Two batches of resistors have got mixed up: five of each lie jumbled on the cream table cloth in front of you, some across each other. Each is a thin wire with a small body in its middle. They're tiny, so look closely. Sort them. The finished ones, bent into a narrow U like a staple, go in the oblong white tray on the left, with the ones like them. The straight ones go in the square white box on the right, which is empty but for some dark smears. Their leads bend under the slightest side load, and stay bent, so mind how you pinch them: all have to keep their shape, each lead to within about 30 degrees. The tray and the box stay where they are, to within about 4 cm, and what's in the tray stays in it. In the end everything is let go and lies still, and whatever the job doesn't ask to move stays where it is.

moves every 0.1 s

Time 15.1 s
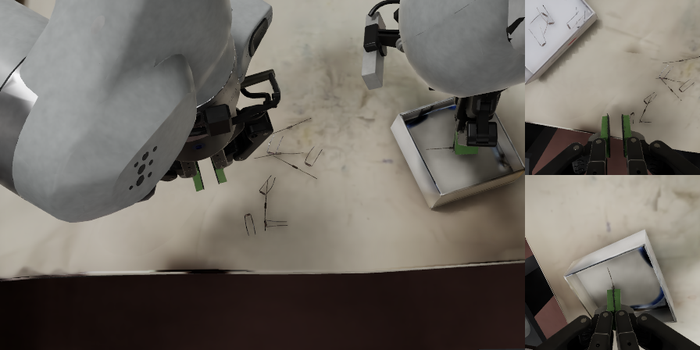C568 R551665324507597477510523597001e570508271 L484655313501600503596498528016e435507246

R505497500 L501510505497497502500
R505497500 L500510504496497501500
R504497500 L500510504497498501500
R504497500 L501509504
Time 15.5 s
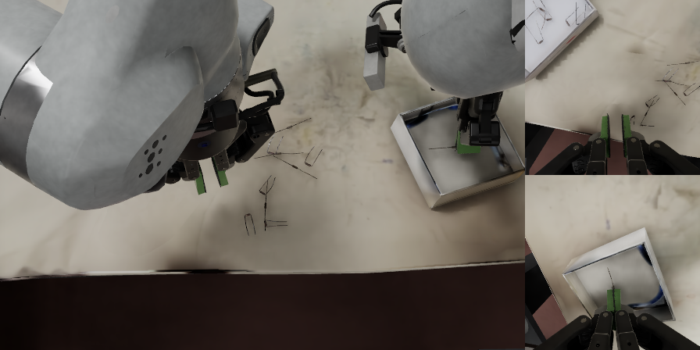C568 R552665324508597477508522597001e570508271 L484657313501600500595499530016e437507251

R502497499 L501508504
R501497499 L501508504
R499497499 L500506504
R499497499 L500504504
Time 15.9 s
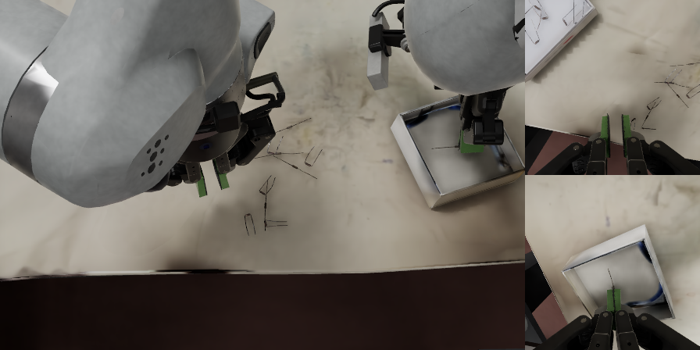C568 R552665324508597477508523597001e570508271 L484659313501600499595500530016e437507254

R499498499 L500502504
R500498499 L500501504
R500498499 L500500504
R500498499 L500500503
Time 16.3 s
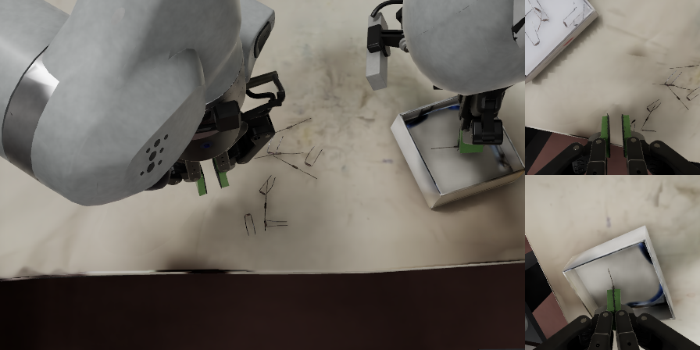C568 R552665324508597476508523597001e570508271 L484660313500600499595500530016e438507255

R500498499
hold
hold
hold
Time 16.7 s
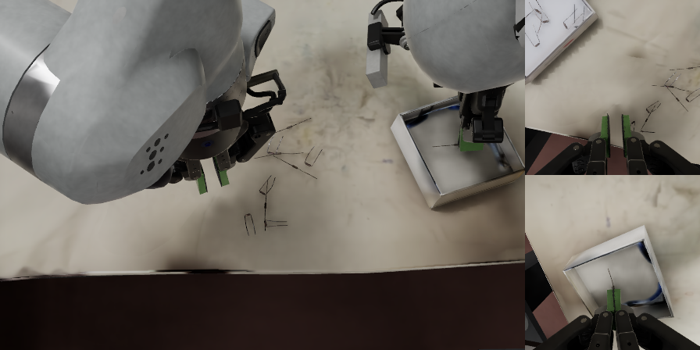C568 R552664324508597477508523597001e570508270 L484660314500600500595500530016e438507255

hold
R500501498
R500501498
hold
hold
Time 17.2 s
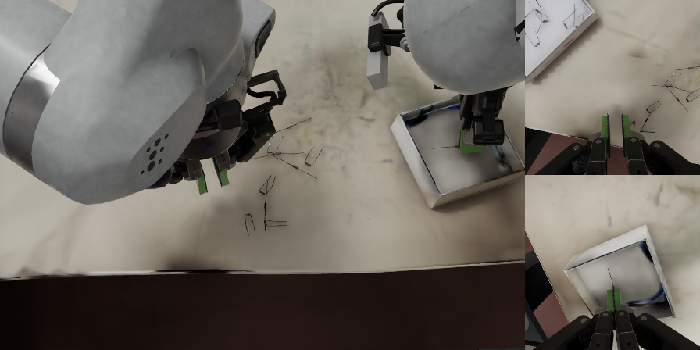C568 R552664324508597476508523597001e570508270 L484660314500600500595500530016e438507255

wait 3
L504502497
L509504494
L514507490
L518509487
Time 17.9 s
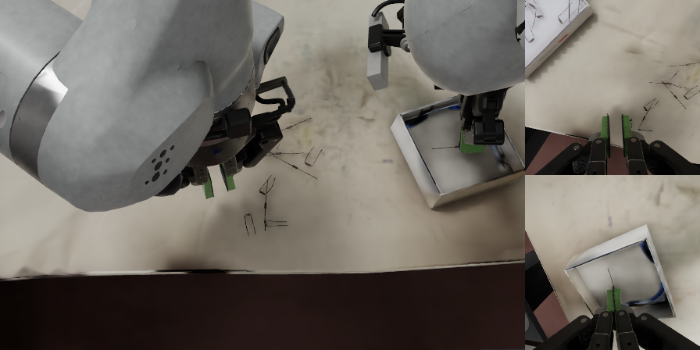C568 R552664324508597477508523597001e570508270 L486661312500600500595500530016e439507256

L518511487
L516511489
L512511492
L509511494
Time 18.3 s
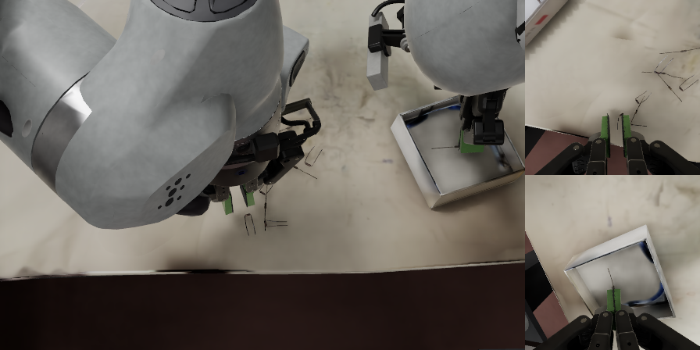C568 R552664324508597477508523597001e570508270 L491663309500600501595500530016e440508260

L506511496
L504511497
L502510498
L501509499
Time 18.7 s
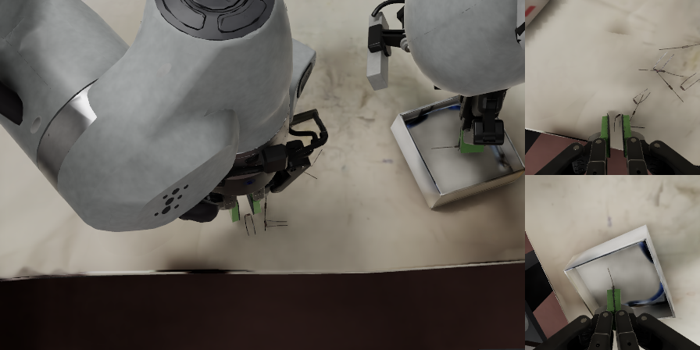C568 R552664324508597477508523597001e570508270 L492666308500600500595500530016e441509265

L500508500
L500507500
L499506501
L499505501
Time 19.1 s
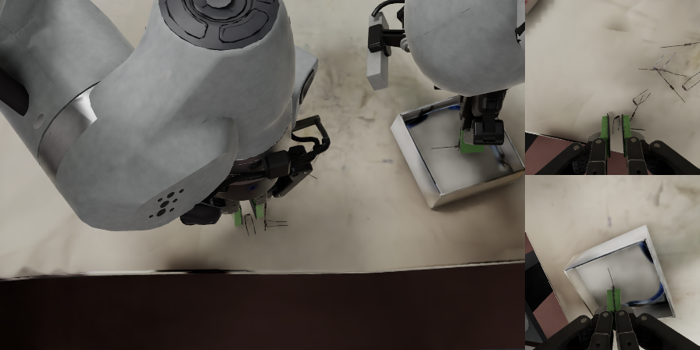C568 R552664324508597477508523597001e570508270 L493668308500600500595500530016e442509268

L498505502
L498504502
L497504502
L498504502
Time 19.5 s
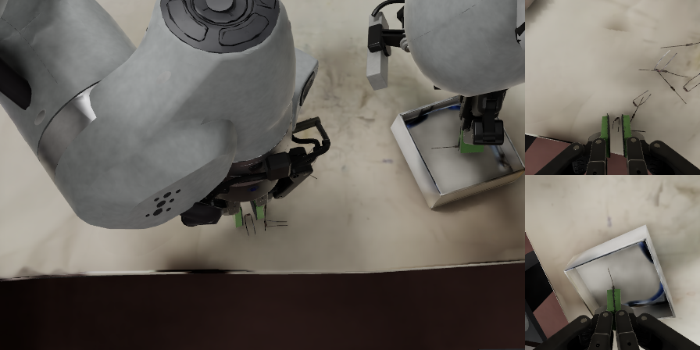C568 R552664324508597477508523597001e570508270 L493669308500600500595500530016e442510270

L498504502
L498504502
L498504501
L498504501
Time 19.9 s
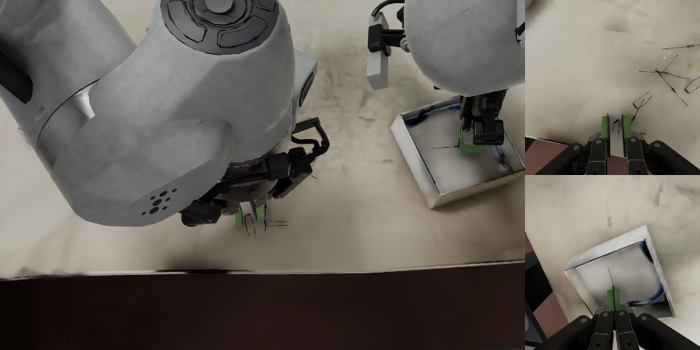C568 R552664324508597477508523597001e570508270 L493670308500600500595500530016e442510271

L498504501
L498504501
L498504501
L499504500
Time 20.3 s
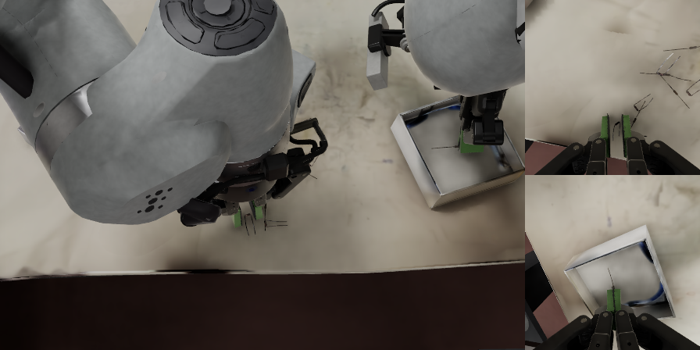C568 R552664324508597477508523597001e570508270 L492670308500600500595500530016e442510272

L499503500
L499503500
L499503500
L499503500
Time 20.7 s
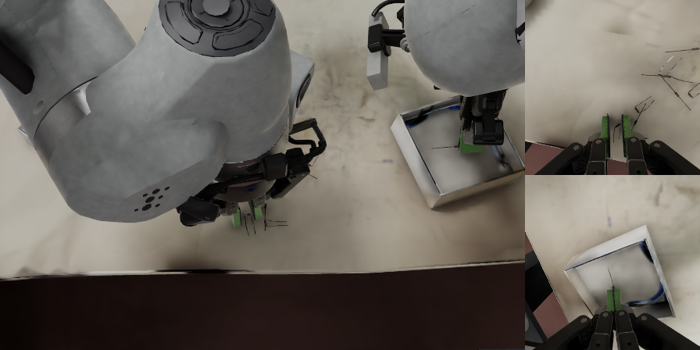C568 R552664324508597477508523597001e570508270 L492671309500600500595500530016e442511273

L500503499
L500503499
L500502499
hold
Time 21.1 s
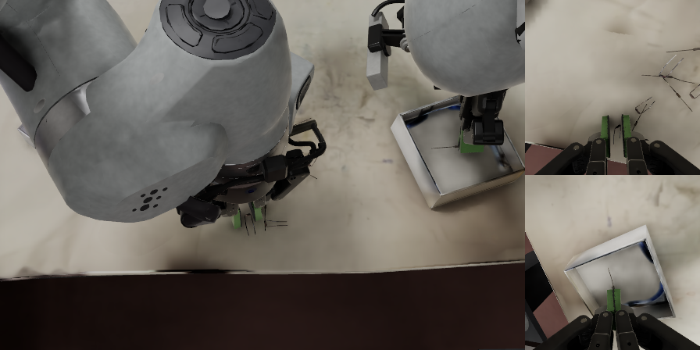C568 R552664324508597477508523597001e570508270 L492672308500600500595500530016e443511274

hold
hold
L500500500500500500483
L500500500500500500483
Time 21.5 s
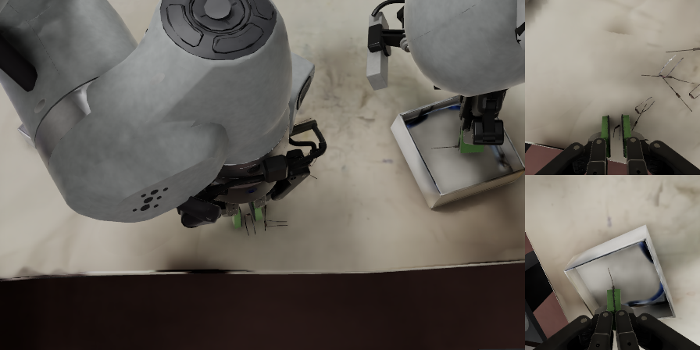C568 R552664324508597477508523597001e570508270 L492672308500600500595500530011e443511274

L500500500500500500483
L499500500500500500493
R500500500500500501514 L499495499500500500493
R500500500500500501512 L499491499500500500493
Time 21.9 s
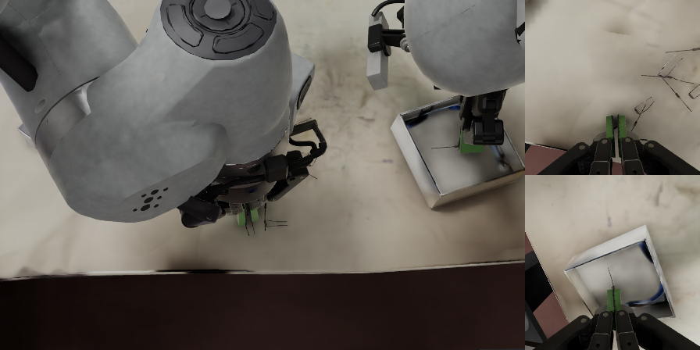C568 R552664324508597477508523597001e570508270 L492672309500600500595500530007e443511274

R500500500500500501511 L498481500
L495471502
R500494500 L482464512502507501493
R500489500 L470460521503512502493
